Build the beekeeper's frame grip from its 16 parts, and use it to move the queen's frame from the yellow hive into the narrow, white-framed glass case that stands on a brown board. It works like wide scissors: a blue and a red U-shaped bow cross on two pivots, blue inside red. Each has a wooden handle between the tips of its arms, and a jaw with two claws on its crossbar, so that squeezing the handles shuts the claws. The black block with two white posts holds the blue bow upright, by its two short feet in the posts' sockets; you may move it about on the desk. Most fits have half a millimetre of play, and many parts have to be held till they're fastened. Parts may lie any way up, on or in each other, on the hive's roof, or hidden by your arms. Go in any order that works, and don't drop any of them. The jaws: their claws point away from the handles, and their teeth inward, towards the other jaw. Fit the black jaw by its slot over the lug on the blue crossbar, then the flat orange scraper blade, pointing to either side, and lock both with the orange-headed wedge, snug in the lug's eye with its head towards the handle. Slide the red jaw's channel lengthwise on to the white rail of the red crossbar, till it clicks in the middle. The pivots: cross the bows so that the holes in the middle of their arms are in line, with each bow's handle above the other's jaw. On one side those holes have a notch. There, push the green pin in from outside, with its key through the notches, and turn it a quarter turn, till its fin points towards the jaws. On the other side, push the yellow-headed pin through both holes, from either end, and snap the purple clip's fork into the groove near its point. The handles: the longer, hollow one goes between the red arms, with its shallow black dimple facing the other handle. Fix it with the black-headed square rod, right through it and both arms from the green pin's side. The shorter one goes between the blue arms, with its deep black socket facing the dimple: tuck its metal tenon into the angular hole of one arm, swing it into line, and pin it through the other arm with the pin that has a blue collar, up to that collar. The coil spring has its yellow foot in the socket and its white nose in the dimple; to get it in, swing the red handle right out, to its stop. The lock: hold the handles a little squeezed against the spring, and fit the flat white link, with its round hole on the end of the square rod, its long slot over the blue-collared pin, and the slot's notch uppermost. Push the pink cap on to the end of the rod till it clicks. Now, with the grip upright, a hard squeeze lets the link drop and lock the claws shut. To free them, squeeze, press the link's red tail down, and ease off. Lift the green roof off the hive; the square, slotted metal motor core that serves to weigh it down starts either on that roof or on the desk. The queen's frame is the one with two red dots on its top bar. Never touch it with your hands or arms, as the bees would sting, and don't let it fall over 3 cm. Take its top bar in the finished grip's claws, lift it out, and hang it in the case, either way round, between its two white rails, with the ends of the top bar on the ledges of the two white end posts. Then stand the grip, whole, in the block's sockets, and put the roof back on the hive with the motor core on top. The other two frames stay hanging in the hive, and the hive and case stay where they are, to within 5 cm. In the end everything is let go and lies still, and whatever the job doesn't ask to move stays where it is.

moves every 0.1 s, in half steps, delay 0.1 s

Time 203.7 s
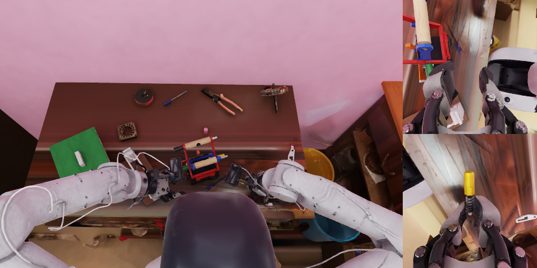C564 R544747320471594519526488596009e630677265 L492728313576563516520501402034e410626264

R480452522513464500492
R478454523512464501492
R477456525513464503492
R477460525514464502491
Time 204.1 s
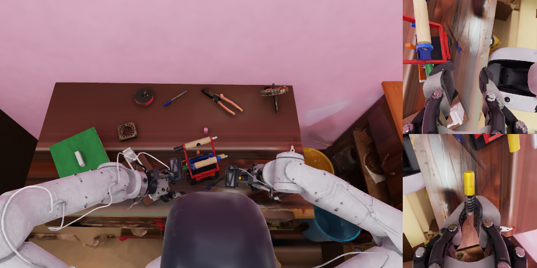C564 R539738324464592517497480598009e628675268 L492728313576563516520501402034e410626264

R475466526513464500492e488502520
R472468528512464501492e486504525
R469474527510464502492
R469478527512464501492
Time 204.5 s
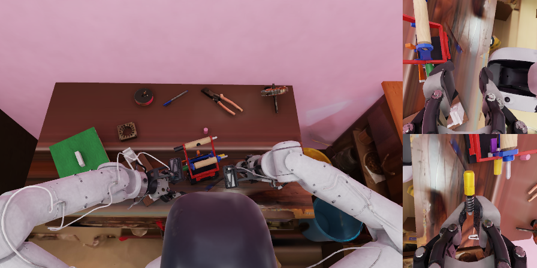C564 R534733328460590514474474593009e626675272 L492728313576563516520501402034e410626264

R468482530512464501492
R466484531512464501491
R466484531510464502492
R466484531510464502492
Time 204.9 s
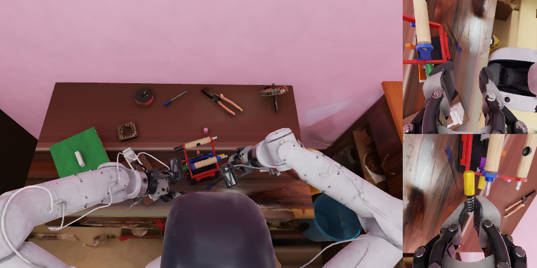C564 R526730332454588509452466581009e620671277 L492728313576563516520501402034e410626264

R478482536514464497492
R479480538516462496492e448422518
R477484534512464496492e451454523
R475484535513466498492
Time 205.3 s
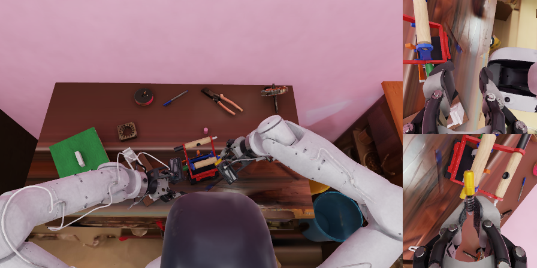C564 R520727339453588503430460559009e610658282 L492728313576563516520501402034e410626264

R471484535512464501492
R466486531510464502492
R465486529511464499492e438466523
R467488528511464499492e434460520
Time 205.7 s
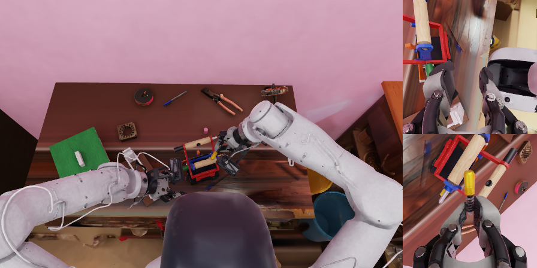C564 R513724344451587496418455535009e600655288 L492728313576563516520501402034e410626264

R477492530513464498492
R476494528513466498492
R475502522511466499492
R473508518511464499492
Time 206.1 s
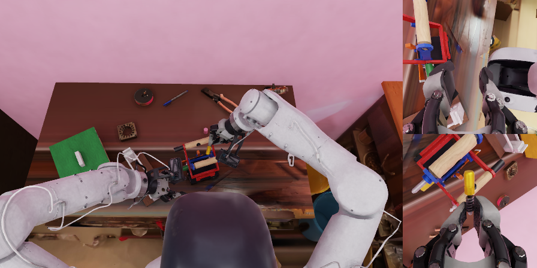C564 R508723349453588491412453508009e589653292 L492728313576563516520501402034e410626264

R478518514511464499492
R477522507511464499492
R480528501509468500492
R485528497507472501492
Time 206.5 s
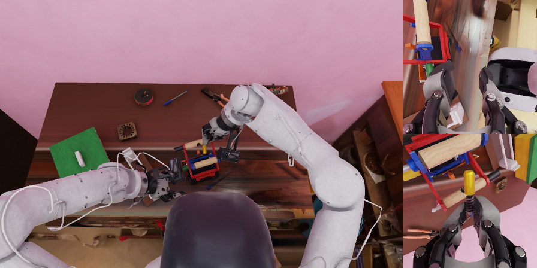C564 R504727350455588486413453485009e582655296 L492728313576563516520501402034e410626264

R489526497506478499492
R495514498504490498492
R496510497503490501492
R497512499503488501492
